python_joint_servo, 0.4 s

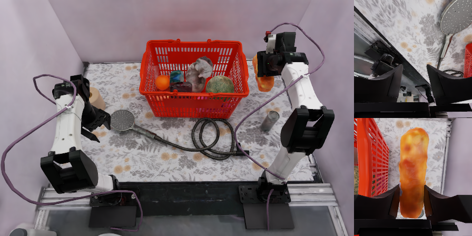R joints -5 103 99 -44 -1 -7, 466 -347 224, 67 -4 -74, 2 -100 7, 48. L joints 11 81 80 -88 -5 -48, 205 336 194, 1 9 -100, 86 -51 -4, 60. Camera -185 28 947, 51 1 -86, -1 -100 -3
right.servo_j([-0.082, 1.803, 1.731, -0.763, -0.024, -0.130])
right.gripper.move(0.048)
left.servo_j([0.196, 1.415, 1.394, -1.529, -0.093, -0.845])
left.gripper.move(0.060)

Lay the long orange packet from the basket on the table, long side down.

right.servo_j([-0.104, 1.865, 1.611, -0.604, 0.050, -0.097])
right.gripper.move(0.037)
